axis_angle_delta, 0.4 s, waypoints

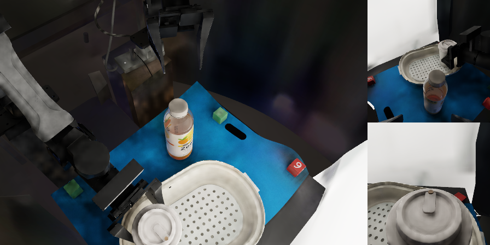R 518 -187 59, 94 12 -31, 13 -99 0, 68. L 329 60 212, 74 -50 -45, -55 -83 0, 74. Camera 653 -232 670, -40 36 -84, 68 74 0

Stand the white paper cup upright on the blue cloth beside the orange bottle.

right position: 0.0 0.0 7.3; rotation: 0.09 -1.00 0.00 0.6; gripper: 6.6
left rotation: 0.49 0.87 -0.04 0.1; gripper: 7.4
